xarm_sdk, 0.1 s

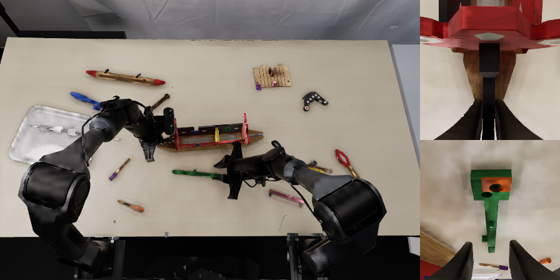R 229 -41 47, 7 64 -77, -99 10 -1, 30. L 325 138 57, 2 -26 -97, -100 -9 1, 9. Camera 7 2 933, 34 -2 -94, 0 -100 2
right.set_servo_cartesian([229.1, -41.1, 46.6, -178.9, 40.0, -95.1])
right.set_gripper_position(265)
left.set_servo_cartesian([325.2, 138.3, 56.6, 179.6, -15.2, -84.6])
left.set_gripper_position(78)

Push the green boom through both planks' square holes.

right.set_servo_cartesian([228.9, -39.7, 45.5, -179.1, 40.1, -95.0])
right.set_gripper_position(260)
left.set_servo_cartesian([325.1, 138.4, 56.6, 179.6, -15.2, -84.6])
left.set_gripper_position(0)
